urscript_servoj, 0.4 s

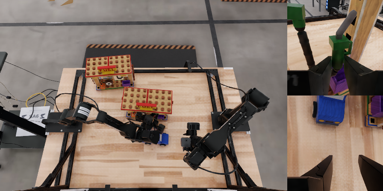R joints 43 91 64 -61 30 41, -123 -199 132, 34 35 -87, 94 -6 34, 31. L joints -15 129 78 6 -64 -48, 23 -53 93, 79 -53 -30, -53 -84 10, 13. Camera -296 6 1050, 42 1 -91, 0 -100 -1
servoj([0.7439, 1.5901, 1.1199, -1.0670, 0.5149, 0.7195]) # right
rq_move(155) # right
servoj([-0.2676, 2.2567, 1.3696, 0.1044, -1.1201, -0.8411]) # left
rq_move(212) # left

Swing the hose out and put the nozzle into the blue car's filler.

rq_move(158) # right
servoj([-0.2874, 2.1672, 1.2042, 0.3276, -1.0121, -0.6938]) # left
rq_move(255) # left
